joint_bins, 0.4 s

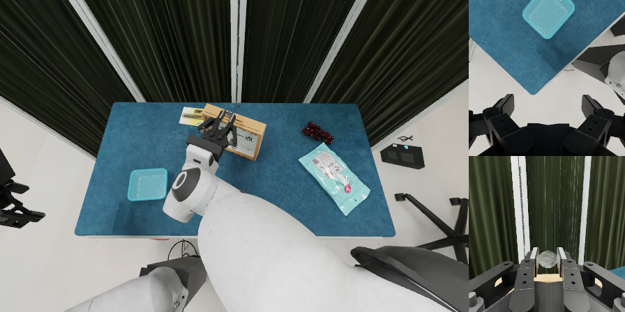R joints 74 15 -22 -130 -104 105 103, 528 75 291, 95 -31 2, -31 -95 -2, 24. L joints 29 -44 18 -148 11 104 33, 208 502 341, -1 -3 -100, -63 -78 3, 85. Camera 160 20 826, 40 3 -91, 9 -100 1

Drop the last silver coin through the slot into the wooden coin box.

125 128 131 128 127 127 128 1 128 128 128 128 128 128 128 255
